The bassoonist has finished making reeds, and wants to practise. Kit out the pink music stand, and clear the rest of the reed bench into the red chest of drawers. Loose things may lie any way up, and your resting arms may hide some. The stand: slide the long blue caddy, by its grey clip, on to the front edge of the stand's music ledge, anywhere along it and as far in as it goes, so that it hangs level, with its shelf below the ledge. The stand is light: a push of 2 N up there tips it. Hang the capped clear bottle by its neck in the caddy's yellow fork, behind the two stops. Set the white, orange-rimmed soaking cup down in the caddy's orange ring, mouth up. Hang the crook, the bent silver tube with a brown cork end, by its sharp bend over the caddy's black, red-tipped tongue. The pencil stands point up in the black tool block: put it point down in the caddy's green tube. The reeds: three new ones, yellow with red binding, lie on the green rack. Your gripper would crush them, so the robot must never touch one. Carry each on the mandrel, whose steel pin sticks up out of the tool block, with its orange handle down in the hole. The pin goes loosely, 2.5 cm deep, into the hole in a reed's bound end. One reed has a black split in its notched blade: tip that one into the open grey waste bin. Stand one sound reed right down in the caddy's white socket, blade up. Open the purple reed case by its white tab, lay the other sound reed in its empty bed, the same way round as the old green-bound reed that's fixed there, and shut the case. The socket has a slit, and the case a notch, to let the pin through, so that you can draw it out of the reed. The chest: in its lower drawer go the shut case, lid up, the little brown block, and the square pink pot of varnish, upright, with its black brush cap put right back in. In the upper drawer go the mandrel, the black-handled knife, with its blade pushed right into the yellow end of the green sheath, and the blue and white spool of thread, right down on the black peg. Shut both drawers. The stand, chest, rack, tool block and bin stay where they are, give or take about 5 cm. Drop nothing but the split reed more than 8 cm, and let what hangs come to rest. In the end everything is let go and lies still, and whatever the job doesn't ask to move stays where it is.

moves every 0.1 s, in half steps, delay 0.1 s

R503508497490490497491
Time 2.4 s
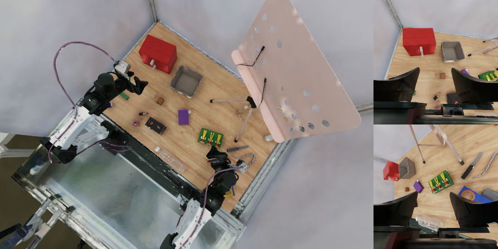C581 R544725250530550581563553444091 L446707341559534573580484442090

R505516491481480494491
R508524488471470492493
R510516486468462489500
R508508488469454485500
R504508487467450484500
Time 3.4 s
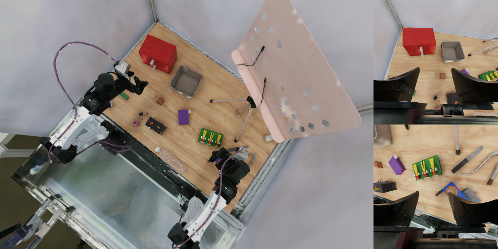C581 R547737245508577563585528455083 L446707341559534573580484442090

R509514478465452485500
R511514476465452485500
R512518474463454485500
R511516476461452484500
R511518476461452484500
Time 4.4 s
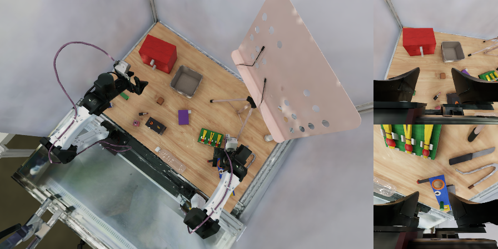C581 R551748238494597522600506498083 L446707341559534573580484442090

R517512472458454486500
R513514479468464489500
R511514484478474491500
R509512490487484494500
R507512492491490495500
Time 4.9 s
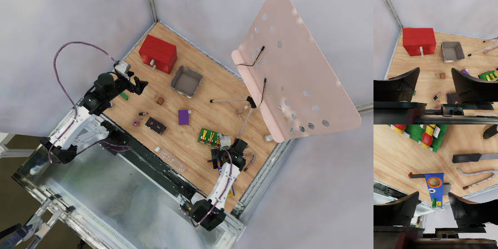C581 R553753234497600504598503518083 L446707341559534573580484442090

R502516492492492498500
R500522492492492498500
R498526491492492500500
R498522493492492500500
R497514495492492500500
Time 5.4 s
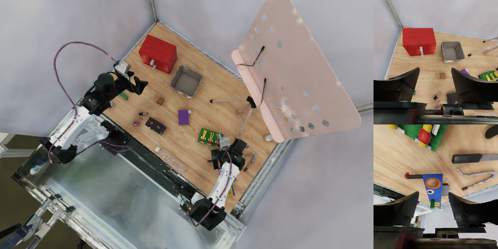C581 R554755234498600502598502520083 L446707341559534573580484442090

R497508495494494500500
R497506495494494500500
R495504494494494500500
R496504493494496500500
R496504493494496500500
R496504493494496500500
R496504493494496500500
R496504493494496500500
R496504493494496500500
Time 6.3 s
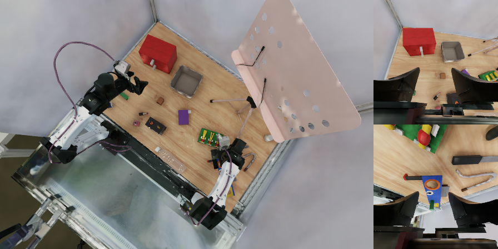C581 R554756234499600502598501521083 L446707341559534573580484442090

R496504493494496500500
R495502494
R495502494
R495500494
R495500494
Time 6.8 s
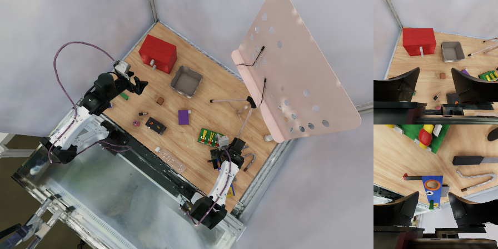C581 R554757234499600500597501523083 L446707341559534573580484442090

R497500495
R497500495
R497500495
R497500495
R497500495
R497500495
R497500495
R497500495
hold
R499516498
R497530497
R496540499
R503530505
R509524513505500497500
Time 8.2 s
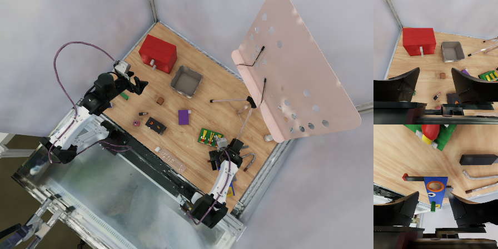C581 R552762231497600496597504523083 L446707341559534573580484442090

R510518515507502496500
R507520512507502498500
R505522510505502497500
R505518510505502497500
R507518512505502497500
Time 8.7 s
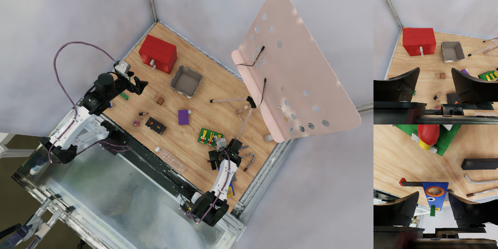C581 R552765232497600497597504523083 L446707341559534573580484442090

R507516512505502497500
R505512512505502497500
R505508510505502497500
R505504510505502497500
R505502510505502497500
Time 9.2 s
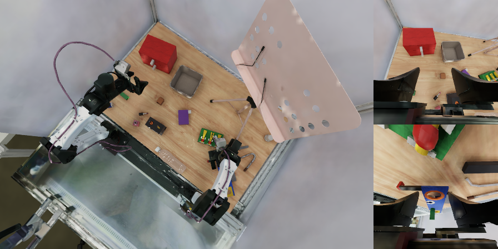C581 R553767232497600497597503523083 L446707341559534573580484442090

R504502507
R502502507
R502502507
R504500507
R504500507
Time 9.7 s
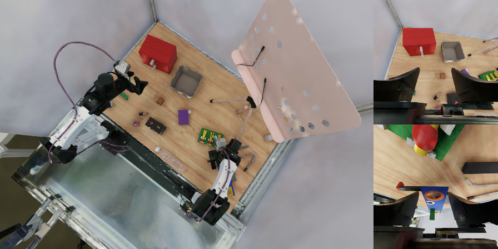C581 R553767232497600497597503523083 L446707341559534573580484442090

R504500507
R504500507
R504500507
R504500507
R502500507
R503500505
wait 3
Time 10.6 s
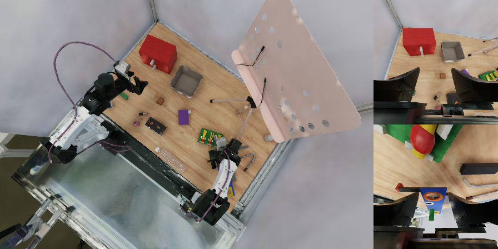C581 R553768233498600498597502523083 L446707341559534573580484442090

hold
R500500500502500501460
R500500500502500501460
R500498500502500501460
R500498500502500501460
R499498502502500501460
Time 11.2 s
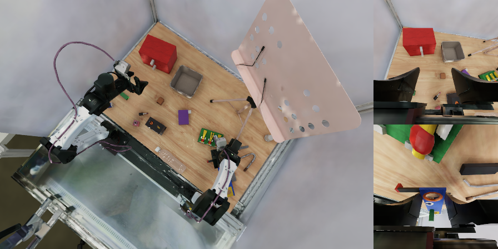C581 R553768233498600499597502523058 L446707341559534573580484442090

R500498500502500501460
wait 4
R500472500
R500444500
R490418507510502501490
R482394520523502500490
R481404522525504501490
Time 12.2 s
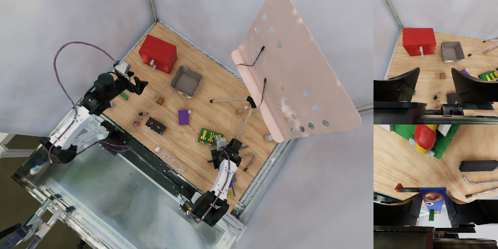C581 R553763233499600500597501523058 L446707341559534573580484442090

R464414529532504505490
R452426536539506509490
R439426545547506512490
R435420552555506512490
R434422554559506513490
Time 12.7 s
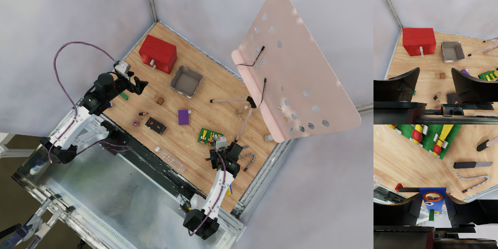C581 R546747239498597524598496521058 L446707341559534573580484442090

R434430554558508515490
R434434556558508515490
R434430560561506514490
R437426565563506514490 L495496476497502495460
R440420568563506512490 L489492451495504490460
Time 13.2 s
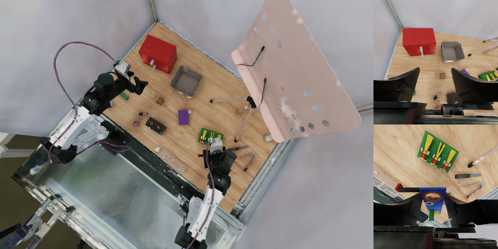C581 R536738244496586551598495517058 L446707341559534573580484442084

R445420567561506514490 L493492423489506480464
R447420566561506514490 L503494405486508471490
R460430557551506511490 L513504414483510472494
R460428557553506511490 L520514418477508470500
R460420559555506510490 L523518421476506468500
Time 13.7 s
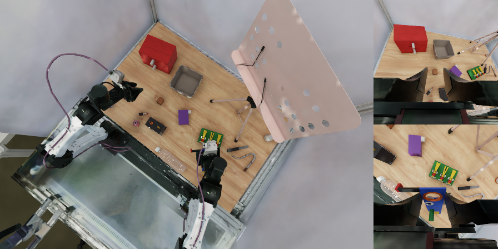C581 R525727252493566575599496512058 L445704326569527568573471438043

R468428553550506508490 L521516435479504473500
R468418553552508507490 L523514436477502470500
R469410557557512506490 L524506440479500465500
R475420551551510504490 L520504452482498470500
R474412553555512506490 L526502447481498465500
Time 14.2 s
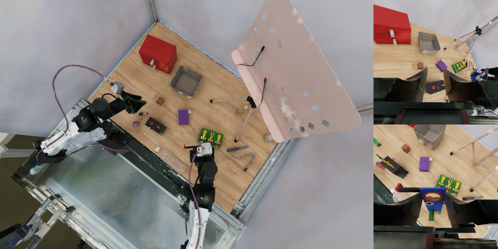C581 R516721258490548587599498513058 L451709309579524556560452436043

R476402553560514507490 L529492450481496459500
R480410548554514508490 L525490464483494464500
R475400549558512509490 L529488458483494459500
R477390550564516510490 L532482461481492457500
R481398542557514511490 L527482466485492460500
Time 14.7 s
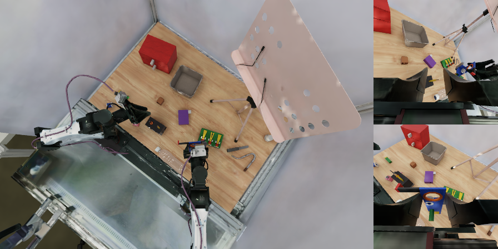C581 R510715263492531595599497510058 L456711299584517551549438439043

R476392541561514512490 L532484461481494457500
R477382541565516513490 L535478465479492452500
R481390536559514511490 L530478475483492459500
R477390537561514514490 L538480463481496459500
R481384538564516515490 L544476463478494454500
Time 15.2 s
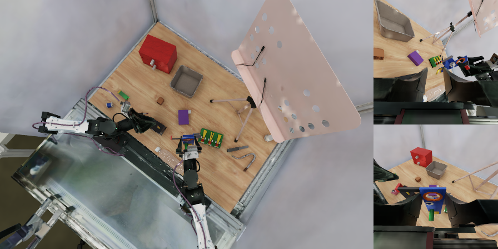C581 R503707269493509599600497507058 L463714288589506545533424444043

R483394530558514515490 L538478469481494459500
R482392526558512515490 L541480468480498461500
R489390518557512512490 L537462482479496458500
R487392515557510512490 L537460482479496456500
R488404511551508511490 L533468479483500464500
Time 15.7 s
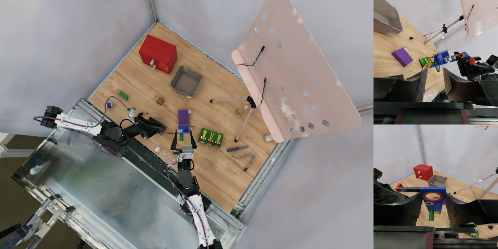C581 R497699276497488599600500503058 L471716281590496544521416450043

R494410507545508511490 L527466487487500467500
R495414503543508510490 L520460495488500471500
R494420498538506511490 L516458501487500473500
R494426498535506510490 L516468501490500478500
R497432497533506510490 L516474501492500483500
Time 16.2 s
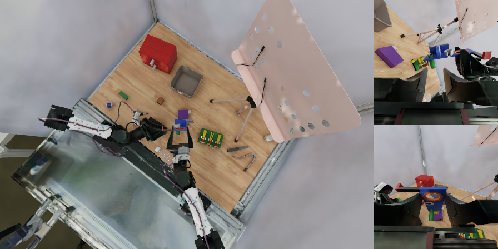C581 R494693279499473596600501501058 L477715278589489544511412455043

R497434497531504509490 L518476501494500486500
R494436498531504509490 L518474501494500484500
R497440495527502508490 L516472503494500486500
R498444493525502507490 L512470501496502486500
R501446490521502508490 L508466502496502486500
